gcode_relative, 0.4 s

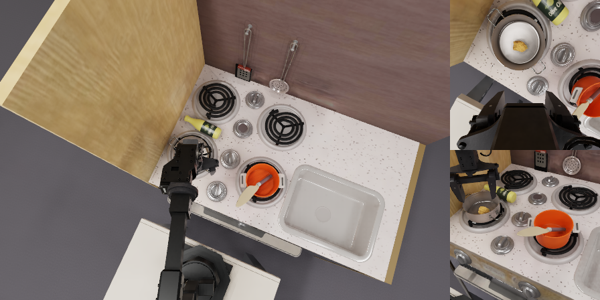R 223 94 127, -2 -2 -100, 59 -81 0, 55. Camera 144 -15 772, 23 11 -97, 40 -91 -1

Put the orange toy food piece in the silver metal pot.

G91 G1 X-0.5 Y-0.2 Z0.5 A0.0 B0.0 C0.0 S55.8
